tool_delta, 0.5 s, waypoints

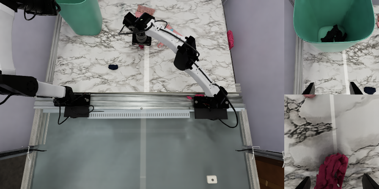R 5 780 524, 3 96 29, 100 0 -8, 67. L -375 491 494, 4 80 60, 100 -1 -6, 47. Camera 812, 1 97 23, 100 -1 0

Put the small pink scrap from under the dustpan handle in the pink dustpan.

R497496514499501502489 L500500500500500500499
